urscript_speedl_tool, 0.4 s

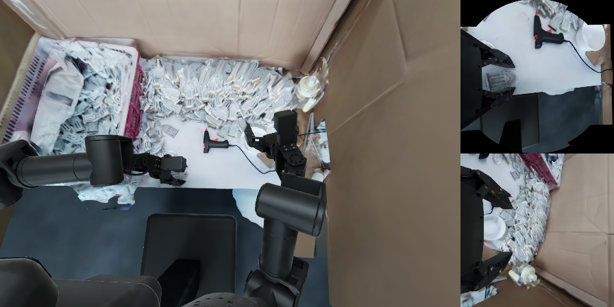R 119 589 269, -16 58 80, 98 -2 21, 108. L -189 790 125, 38 93 -2, -4 0 -100, 57. Camera 802, 0 97 26, 100 0 0

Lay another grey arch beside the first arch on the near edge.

speedl(in_tool([0.000, 0.000, 0.000, 0.00, 0.00, 0.00]), a=5) # right
rq_move(0) # right
speedl(in_tool([0.011, -0.033, -0.103, -0.04, -0.01, 0.07]), a=5) # left
rq_move(117) # left
